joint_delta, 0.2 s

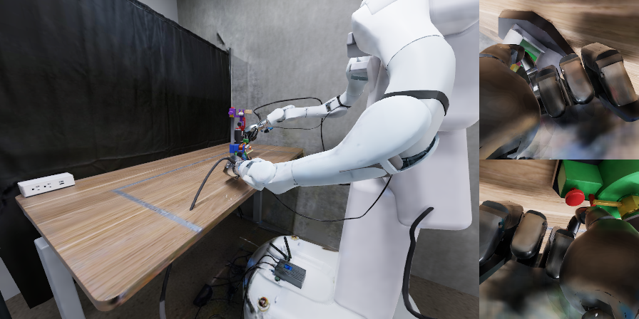R joints -43 -56 -31 -108 -11 -22 18, 599 -182 99, 11 49 -86, -98 22 0, 0, tips -15 -157 236, -17 -164 237, -5 -143 145, 21 -137 143, 37 -147 131. L joints 77 39 14 -97 12 -23 -2, 420 101 52, 6 -89 -46, 98 13 -12, 0, tips -34 165 220, -38 173 223, -20 155 132, 0 156 130, 15 166 116. Camera 20 779 294, 52 -82 -26, -84 -54 0

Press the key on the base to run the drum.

Rt500500500i500499500m500500500r500500500l500500500 L529523463497453493487500t500500500r500500500
